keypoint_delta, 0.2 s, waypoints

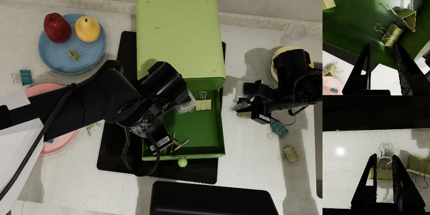R 222 719 211, -49 87 8, 19 2 98, 18. L -11 596 121, 19 98 3, 49 -7 -87, 28. Camera 760, 0 96 28, 100 0 0

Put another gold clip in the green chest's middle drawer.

R501441487501499523495497489 L407511518506498499506498509
